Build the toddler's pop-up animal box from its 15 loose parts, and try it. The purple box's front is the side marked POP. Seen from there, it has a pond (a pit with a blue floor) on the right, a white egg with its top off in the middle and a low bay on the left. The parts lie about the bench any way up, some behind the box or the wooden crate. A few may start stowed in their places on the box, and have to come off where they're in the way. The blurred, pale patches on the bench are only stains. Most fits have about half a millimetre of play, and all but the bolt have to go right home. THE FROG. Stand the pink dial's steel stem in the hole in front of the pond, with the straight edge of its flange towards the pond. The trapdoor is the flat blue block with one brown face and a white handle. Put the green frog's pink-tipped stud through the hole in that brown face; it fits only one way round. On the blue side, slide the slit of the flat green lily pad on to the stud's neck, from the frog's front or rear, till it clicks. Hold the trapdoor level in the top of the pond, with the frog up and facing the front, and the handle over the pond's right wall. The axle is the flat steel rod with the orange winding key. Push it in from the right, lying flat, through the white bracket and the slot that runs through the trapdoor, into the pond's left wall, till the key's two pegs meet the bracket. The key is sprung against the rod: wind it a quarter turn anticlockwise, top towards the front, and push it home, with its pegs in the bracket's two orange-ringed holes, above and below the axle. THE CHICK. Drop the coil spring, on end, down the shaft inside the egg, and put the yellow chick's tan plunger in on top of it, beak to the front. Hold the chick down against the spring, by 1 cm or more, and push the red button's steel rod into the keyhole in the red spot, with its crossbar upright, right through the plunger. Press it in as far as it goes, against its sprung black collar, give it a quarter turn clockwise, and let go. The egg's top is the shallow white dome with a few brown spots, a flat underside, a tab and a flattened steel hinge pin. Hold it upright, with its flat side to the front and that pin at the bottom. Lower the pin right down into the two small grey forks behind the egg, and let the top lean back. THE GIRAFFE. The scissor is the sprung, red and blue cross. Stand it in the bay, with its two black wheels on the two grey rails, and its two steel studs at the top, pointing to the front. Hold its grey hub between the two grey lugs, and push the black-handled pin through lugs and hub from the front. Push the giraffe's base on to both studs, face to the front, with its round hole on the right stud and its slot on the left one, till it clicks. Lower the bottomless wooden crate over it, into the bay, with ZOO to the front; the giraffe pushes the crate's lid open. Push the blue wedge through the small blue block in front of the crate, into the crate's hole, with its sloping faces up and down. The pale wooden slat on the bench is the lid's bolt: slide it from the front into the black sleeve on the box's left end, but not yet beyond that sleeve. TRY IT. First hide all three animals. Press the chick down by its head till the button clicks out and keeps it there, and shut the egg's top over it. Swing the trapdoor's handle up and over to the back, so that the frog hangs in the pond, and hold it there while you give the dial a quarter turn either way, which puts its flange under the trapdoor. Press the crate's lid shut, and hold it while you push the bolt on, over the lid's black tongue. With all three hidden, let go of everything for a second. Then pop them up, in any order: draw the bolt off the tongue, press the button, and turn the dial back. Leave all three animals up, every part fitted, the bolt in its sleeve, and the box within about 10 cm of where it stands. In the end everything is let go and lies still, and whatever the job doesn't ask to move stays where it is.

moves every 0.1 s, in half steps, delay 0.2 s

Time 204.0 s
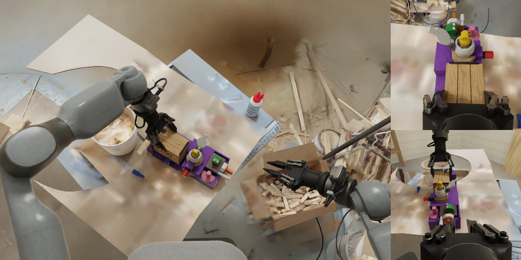C564 R549733335430554547555500583025e619679210 L473756363541588475450499414071e399659312

L498512500
L498514500
L496514500
L496510500
L498510500
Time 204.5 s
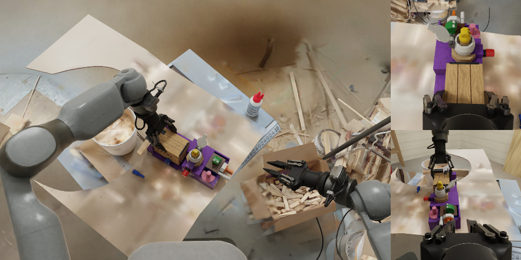C564 R549733335430554547555500583025e619679210 L473758363541588476450500413071e399660312

L498514500
L498516500
L498516500
L498510500
L498508500
